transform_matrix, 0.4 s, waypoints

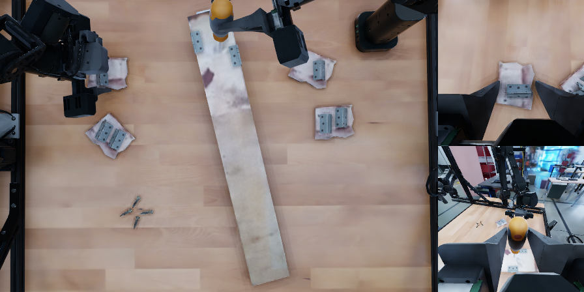R 187 8 280, -21 88 -43, 97 23 1, 31. L 166 252 18, 3 -43 -90, -100 -7 0, 62. Camera 2 14 750, 2 0 -100, -1 -100 0
right matrix: -0.109 0.972 -0.207 0.187 0.419 0.234 0.877 0.008 0.902 0.009 -0.433 0.280; gripper: 0.031
left matrix: 0.065 -0.998 0.026 0.166 -0.902 -0.070 -0.426 0.252 0.427 0.005 -0.904 0.018; gripper: 0.062

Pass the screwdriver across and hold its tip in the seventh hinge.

right matrix: -0.109 0.972 -0.206 0.187 0.421 0.233 0.877 0.008 0.901 0.009 -0.434 0.280; gripper: 0.018
left matrix: 0.063 -0.998 0.028 0.167 -0.899 -0.069 -0.432 0.252 0.433 0.002 -0.902 0.026; gripper: 0.064
